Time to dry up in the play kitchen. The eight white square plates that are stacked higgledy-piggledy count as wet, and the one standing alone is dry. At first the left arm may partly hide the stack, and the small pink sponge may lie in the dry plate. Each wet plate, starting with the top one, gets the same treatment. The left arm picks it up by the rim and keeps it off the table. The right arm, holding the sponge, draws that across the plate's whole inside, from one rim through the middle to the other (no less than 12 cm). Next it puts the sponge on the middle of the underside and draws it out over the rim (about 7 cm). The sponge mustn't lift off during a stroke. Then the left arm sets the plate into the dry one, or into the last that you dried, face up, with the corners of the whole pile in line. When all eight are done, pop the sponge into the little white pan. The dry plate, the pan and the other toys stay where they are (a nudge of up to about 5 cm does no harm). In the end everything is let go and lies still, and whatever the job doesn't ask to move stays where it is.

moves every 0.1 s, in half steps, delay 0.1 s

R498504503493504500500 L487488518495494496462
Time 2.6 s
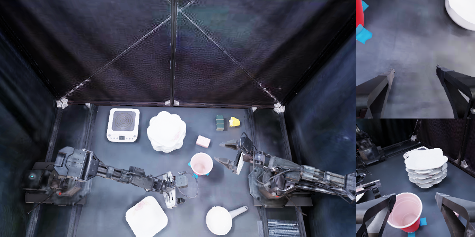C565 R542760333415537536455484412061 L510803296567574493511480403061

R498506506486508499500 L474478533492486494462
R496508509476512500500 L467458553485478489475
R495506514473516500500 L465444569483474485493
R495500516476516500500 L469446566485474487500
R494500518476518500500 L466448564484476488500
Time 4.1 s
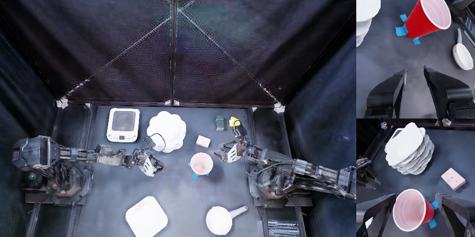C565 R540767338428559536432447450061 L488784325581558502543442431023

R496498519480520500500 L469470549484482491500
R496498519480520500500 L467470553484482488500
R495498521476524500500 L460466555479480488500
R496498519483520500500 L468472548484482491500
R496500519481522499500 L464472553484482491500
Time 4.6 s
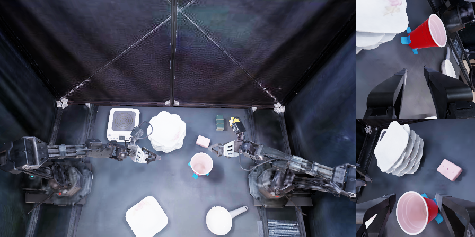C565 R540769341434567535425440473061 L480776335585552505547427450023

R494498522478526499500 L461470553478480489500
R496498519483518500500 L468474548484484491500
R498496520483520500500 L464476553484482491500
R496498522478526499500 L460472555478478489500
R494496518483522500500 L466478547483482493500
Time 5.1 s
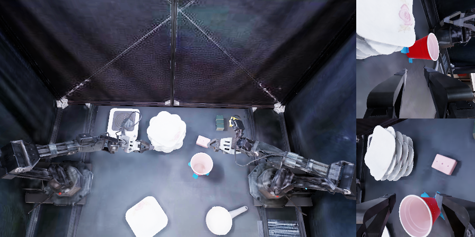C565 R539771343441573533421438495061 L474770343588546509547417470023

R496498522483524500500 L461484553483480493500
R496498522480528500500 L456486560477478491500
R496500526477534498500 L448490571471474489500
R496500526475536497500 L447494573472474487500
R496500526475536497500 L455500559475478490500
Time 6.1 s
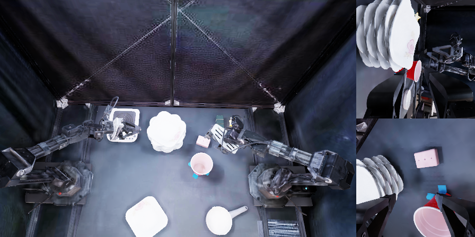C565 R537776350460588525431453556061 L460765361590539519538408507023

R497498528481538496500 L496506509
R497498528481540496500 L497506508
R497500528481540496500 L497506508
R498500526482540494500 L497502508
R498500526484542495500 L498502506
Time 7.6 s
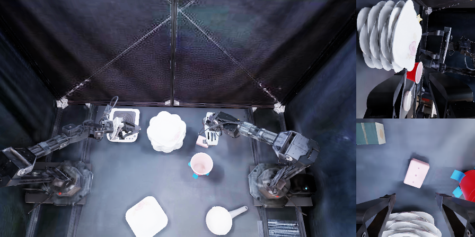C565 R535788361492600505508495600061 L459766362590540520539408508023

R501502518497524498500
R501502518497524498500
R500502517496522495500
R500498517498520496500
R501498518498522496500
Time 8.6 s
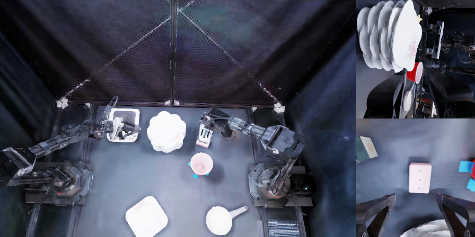C565 R534795364500600499534501594061 L459766362590540520539408508023

R503484510
R503484510
R501486508
R499486504
R499490502
R500492503
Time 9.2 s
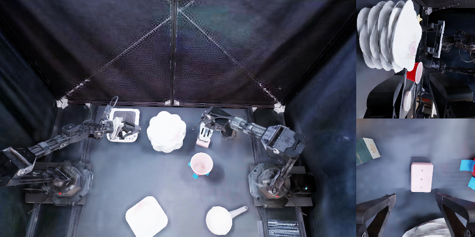C565 R534793365500600500535500594061 L459766363590540520539408508023

hold
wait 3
R498506499
R500512497
R499518494
R501522491
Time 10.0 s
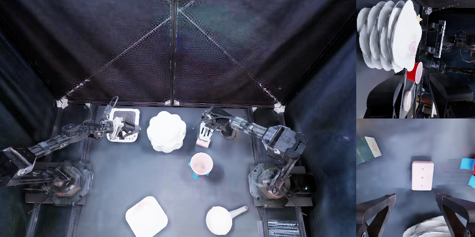C565 R534793366499600501536500593061 L459766363590540520539408508023

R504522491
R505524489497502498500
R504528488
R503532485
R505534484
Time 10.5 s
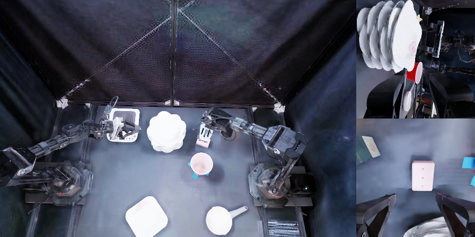C565 R534795366498600501537500593061 L459766363590540520539408508023

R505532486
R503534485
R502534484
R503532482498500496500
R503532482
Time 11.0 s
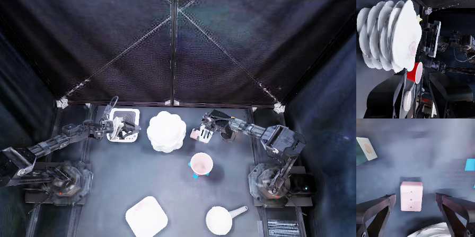C565 R534798366498600502538500593061 L459766363590540520539408508023

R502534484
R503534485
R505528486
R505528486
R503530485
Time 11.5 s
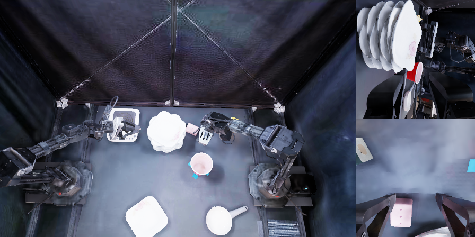C565 R534801365497600502538499592061 L459766363590540520539408508023

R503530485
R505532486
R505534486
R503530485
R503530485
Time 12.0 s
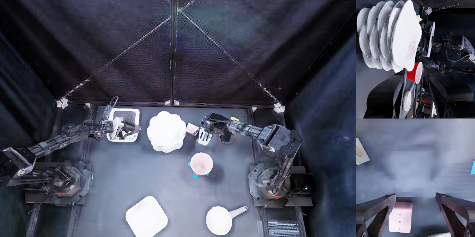C565 R534804365497600502538499592061 L459766363590540520539408508023

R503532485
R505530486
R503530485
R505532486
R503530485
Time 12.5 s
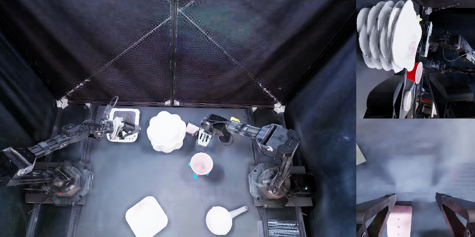C565 R534808365497600502538499592061 L459766363590540520539408508023

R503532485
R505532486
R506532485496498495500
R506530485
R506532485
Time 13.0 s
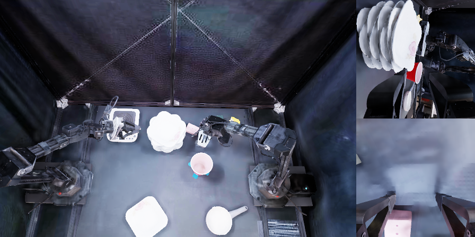C565 R534811365498600502539499592061 L459766363590540520539408508023

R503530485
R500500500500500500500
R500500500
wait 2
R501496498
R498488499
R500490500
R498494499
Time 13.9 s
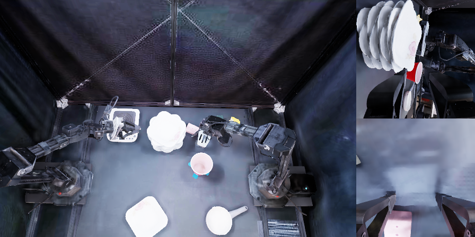C565 R534811365498600502539499592061 L459766363590540520539408508023

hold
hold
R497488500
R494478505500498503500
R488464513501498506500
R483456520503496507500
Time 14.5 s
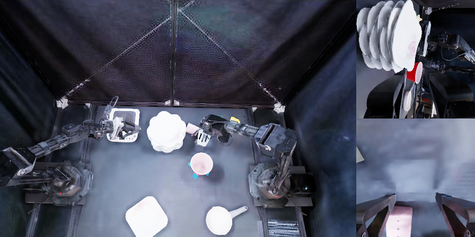C565 R533808366497600502538499592061 L459766363590540520539408508023

R474460536503494512500
R467470545504492515500
R475484534505494511500
R479496529501496508500
R476504527501494508500
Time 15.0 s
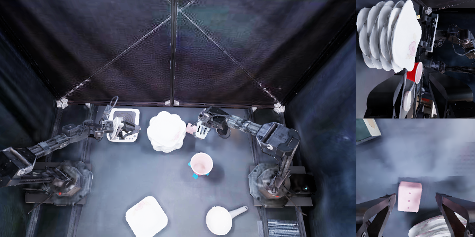C565 R528800373489599505535499594061 L459766363590540520539408508023

R477508528501494508500
R482508524501496506500
R487508518499496504500
R488508513499496504500
R489508515502498504500
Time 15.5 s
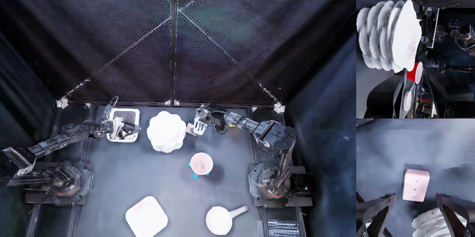C565 R524800378483598506531500595061 L459766363590540520539408508023

R489508515502498504500
R489506515
R489508515500496503500
R495508511
R498508503
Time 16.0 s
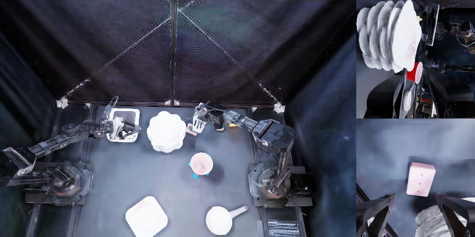C565 R522799381480598507530499595061 L459766363590540520539408508023

R499508502
R499506502
R499508502
R499508502
R500506500
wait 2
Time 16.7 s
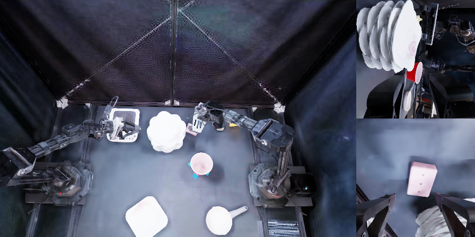C565 R521800381480598507530499596061 L459766363590540520539408508023

hold
R500506497499502502500
R499510494
R500516490500502503500
R504516488
R505516489
R504518488
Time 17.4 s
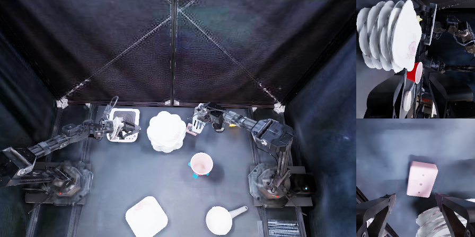C565 R521802382478597508531499595061 L459766363590540520539408508023

R503518490
R503522490
R504522491
R504520488
R505520489
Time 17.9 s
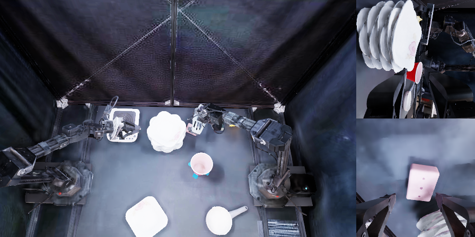C565 R521804382477597508531499595061 L459766363590540520539408508023

R503522490
R504520491
R503522490
R504524488
R504522488
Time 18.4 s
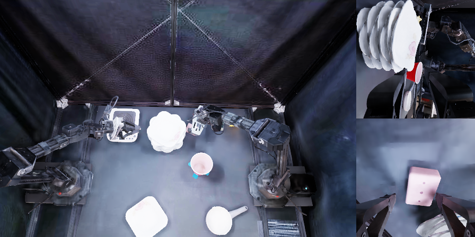C565 R521807382477597508532499595061 L459766363590540520539408508023

R504520488
R504522488
R504520488
R503520490
R503522490
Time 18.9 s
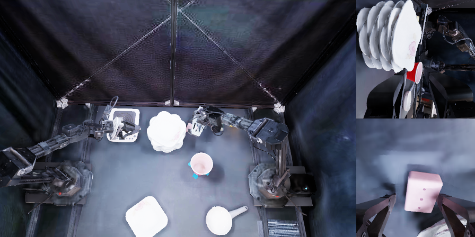C565 R521810382477597508532499595061 L459766363590540520539408508023

R504520488
R504522488
R500500500500500500500
R500500500
R502504497
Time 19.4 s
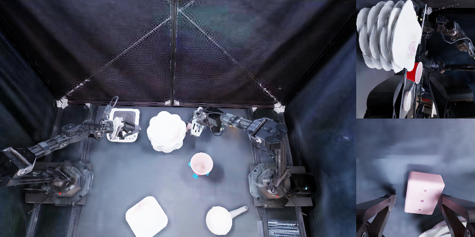C565 R520811382476597509532499595061 L459766363590540520539408508023

R501504498
R502496497
R501490496
R501490496
R500490497
R497490500
R498492499
R498492499
R498492499
R498492499
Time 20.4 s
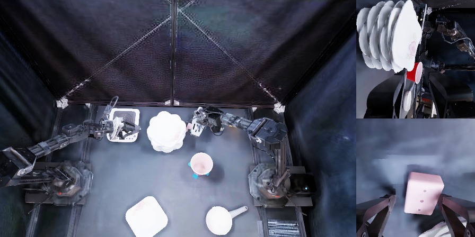C565 R520811382477597508531499595061 L459766363590540520539408508023

R498494499
hold
hold
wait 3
R506502492 L504512501
R508502486497500498500 L509526501498500499500
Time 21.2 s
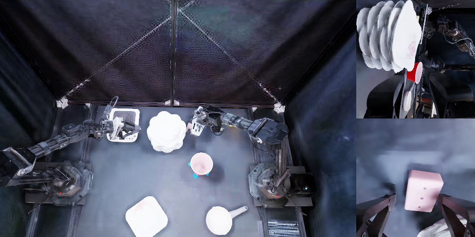C565 R520810382477597509531499595061 L459766363590539520539408508023

R507502487497500498460 L516546502498502499500
R504504491497500498460 L520560500
R502504494498500499460 L524560498497502498500
R501504496498500499463 L526556499
R502504494498500499463 L526544499
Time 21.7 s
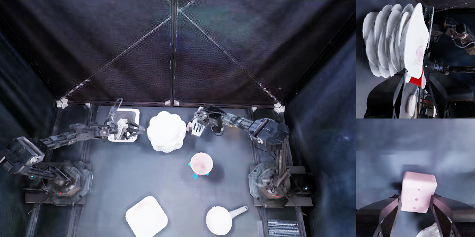C565 R521810381477597508532500595037 L463775365590538520537408506023

R502504494498500499463 L527530497
R501504496 L527518497
L529508501
R505488496501494498490 L524504500
R507474493501488498490 L521502498
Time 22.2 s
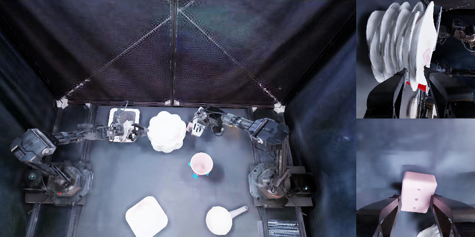C565 R522810381478597507532500595037 L468781366590538520537408509023

R518454489502480497490 L513500499
R523440485504472498490 L507498497
R530434482506468499490 L505500496501504498492
R534440480504468498490 L504502495501504498492
R530456490504478498490 L502500497501502498495
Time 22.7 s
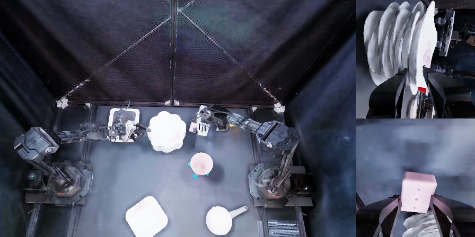C565 R525799376478597506513497599037 L470782366590538519537408509018

R527468493502482497490 L502500497503502500485
R525472493502482497490 L502500497501502498485
R525476493502484497490 L501498498501500498494
R521478495503486500490 L500500497500500500494
R517486500503490500490 L500498497500500500494
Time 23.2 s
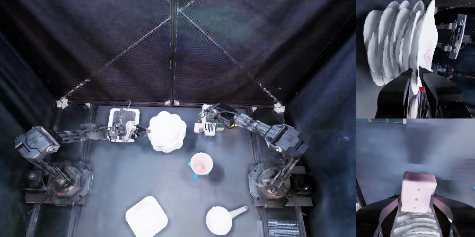C565 R529791373479598505498495600037 L470782366591538519537407508008

R516488502501492498490
R513490502501492498490
R514490501501492498490
R514490501501492498490
R513490502501494498490
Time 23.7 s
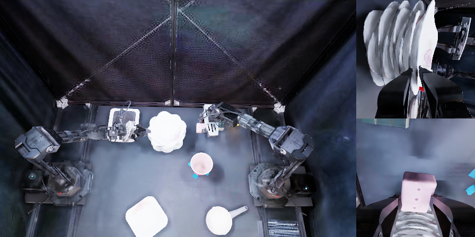C565 R531788371478598504491494599037 L470782366591538519537407508008

R511496505
R508500506
R507504507
R507504507
R506504509
R506504509
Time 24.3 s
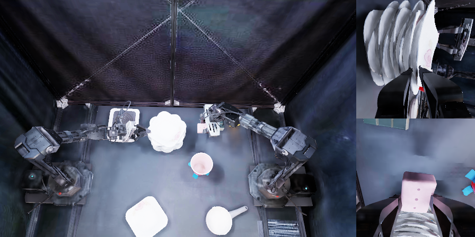C565 R532787371479598504489493599037 L470782365590538519537408508008

R505504506
R502504504
R502504501
hold
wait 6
R498478496500496500490 L500488500
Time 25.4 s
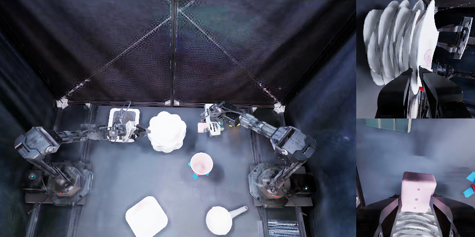C565 R533787372479598504489493599037 L470782365591538519537408508008

R496454492500494500490 L501474498
R494424478503484500490 L504452498503504500494
R491402464506472499490 L507434497506506502494
R489402455507464500490 L514432495513510502494
R488408449507462500490 L516442492521514505494
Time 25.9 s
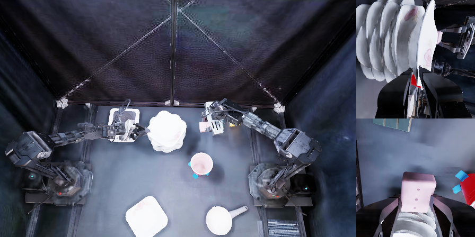C565 R534777368481598502478494597037 L470775364591539517538408507008

R489426457507468500490 L517456490519512504494
R490428456506468499490 L521462485521516505494
R490424453506466499490 L523464482524518505494
R491432459504470501490 L522468484524516505494
R489430457506468502490 L523468482524518505494
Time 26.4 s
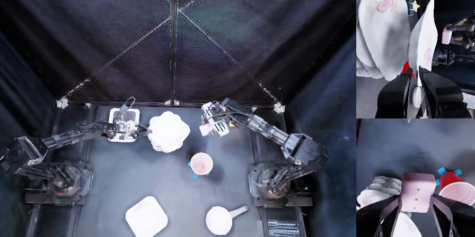C565 R533762358483599500454492588037 L473767359591541511542410489008

R489426455509464501490 L524466480526520504494
R491436459507470500490 L521468485522516504494
R485444459507466500490 L523466482525518503494
R480450456507460500490 L526464482528520503494
R469468455507454500490 L525466483528520503494
